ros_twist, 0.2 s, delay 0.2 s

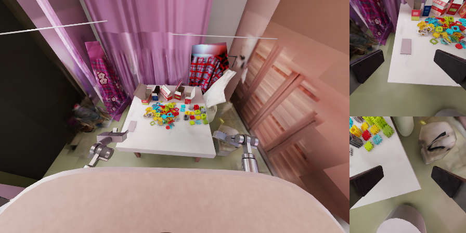R 540 -374 162, 48 -1 -88, -38 -91 -19, 94. L 554 424 211, 75 0 -66, 0 -100 0, 94. Base. Camera 59 -3 1037, 63 0 -78, 2 -100 2

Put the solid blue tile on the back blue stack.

right_twist: {linear: {x: -0.197, y: 0.153, z: -0.083}, angular: {x: 0.26, y: 0.71, z: -0.89}}
right_gripper: {position: 0.094}
left_twist: {linear: {x: 0.000, y: 0.000, z: 0.000}, angular: {x: 0.00, y: 0.00, z: 0.00}}
left_gripper: {position: 0.094}
cmd_vel: {linear: {x: 0.000, y: 0.000}, angular: {z: 0.00}}
